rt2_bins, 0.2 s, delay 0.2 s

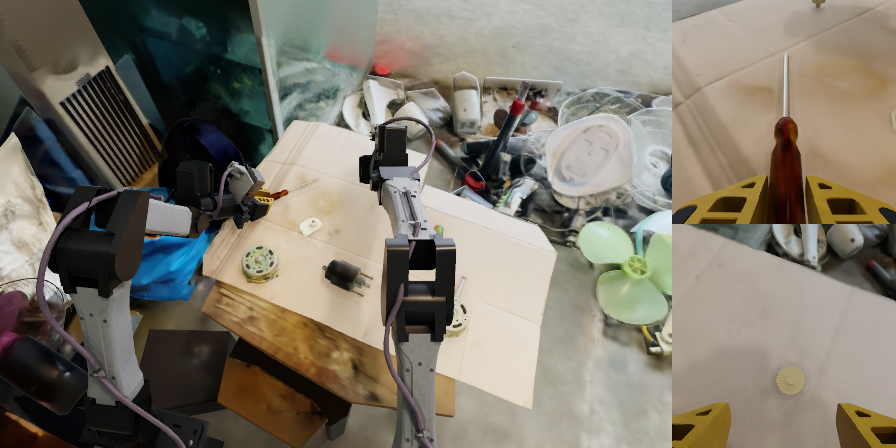R 647 -72 63, 71 19 -68, 26 -97 0, 51. L 513 172 40, 64 -65 -41, -72 -69 -3, 17. Camera 10 -113 811, 52 12 -85, 23 -97 0

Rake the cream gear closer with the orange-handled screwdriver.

0 128 128 128 128 128 128 118 128 128 127 127 128 127 221
